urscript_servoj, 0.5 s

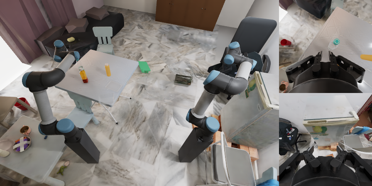R joints -217 -81 88 -109 -123 70, 474 -955 1107, -20 -54 -82, -94 34 0, 85. L joints -180 -62 74 -123 -86 -9, 763 755 1012, 35 7 -94, 18 -98 0, 26. Camera -540 0 2066, 62 -1 -79, -1 -100 0
servoj([-3.7852, -1.4172, 1.5418, -1.8937, -2.1537, 1.2219]) # right
rq_move(1) # right
servoj([-3.1353, -1.0817, 1.2953, -2.1413, -1.5082, -0.1638]) # left
rq_move(178) # left

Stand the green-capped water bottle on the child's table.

servoj([-3.1824, -0.8128, 0.7740, -1.6722, -1.5409, -0.2117]) # left
rq_move(51) # left
